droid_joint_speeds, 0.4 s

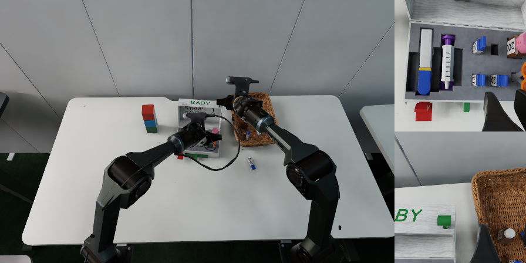R joints 29 116 -99 -39 42 53, 529 -135 235, 71 -6 -70, -9 -100 -1, 37. L joints -41 121 -90 19 39 -51, 417 8 131, 45 -14 -88, -8 -99 12, 22. Camera -89 43 963, 55 -2 -84, -2 -100 1

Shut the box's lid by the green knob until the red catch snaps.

[0.15, 0.21, -0.25, -0.08, 0.11, 0.14, 0.64, 0.18, -0.41, 0.62, -0.15, -0.37, 0.09, 0.78]
